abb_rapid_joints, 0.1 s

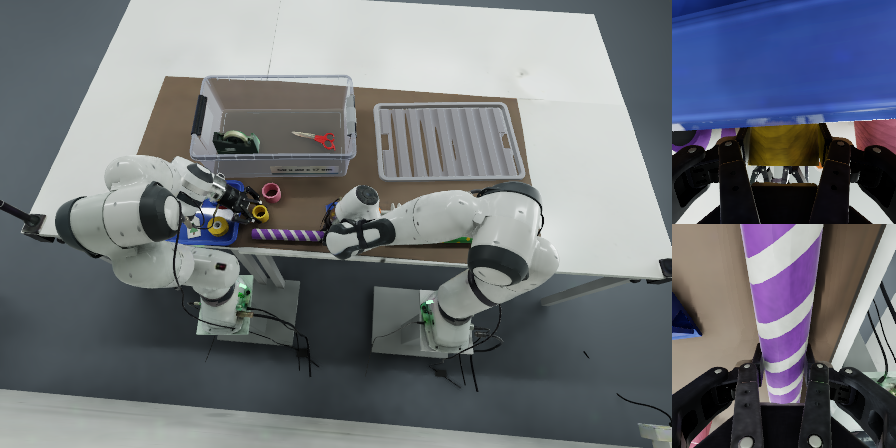R joints 24 0 43 -149 41 166 118, 200 61 21, -2 38 -93, -100 -3 1, 38. L joints -8 -15 15 -166 -50 118 -32, 267 296 21, -14 -75 -65, 98 -19 0, 54. Camera -240 -4 1171, 39 2 -92, 7 -100 1
T_ROB_R: MoveAbsJ [24.0,0.1,42.7,-149.2,41.0,166.4,117.6], vmax, fine, tool0;
T_ROB_R: g_MoveTo 37.7;
T_ROB_L: MoveAbsJ [-7.9,-15.5,14.9,-165.8,-50.0,118.5,-31.7], vmax, fine, tool0;
T_ROB_L: g_MoveTo 54.5;

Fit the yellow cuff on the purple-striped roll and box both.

T_ROB_R: MoveAbsJ [23.4,-6.6,42.2,-148.9,42.0,159.4,118.0], vmax, fine, tool0;
T_ROB_R: g_MoveTo 0.0;
T_ROB_L: MoveAbsJ [-7.1,-21.9,14.5,-165.6,-46.2,114.9,-38.2], vmax, fine, tool0;
T_ROB_L: g_MoveTo 14.7;
